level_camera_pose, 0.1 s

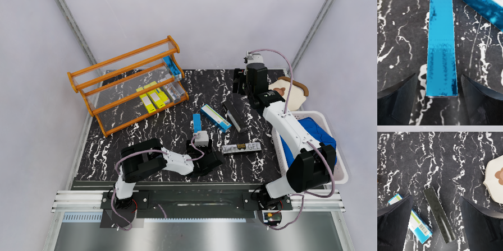R 220 681 606, -1 44 90, 100 1 1, 67. L 27 910 429, -5 33 94, 100 2 5, 64. Camera 941, -2 86 51, 100 2 0
R555670401499544590600501501067 L507727357495533594600502505064

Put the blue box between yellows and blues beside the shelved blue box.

R555670401499544590600501501068 L505730357493531595600503507064
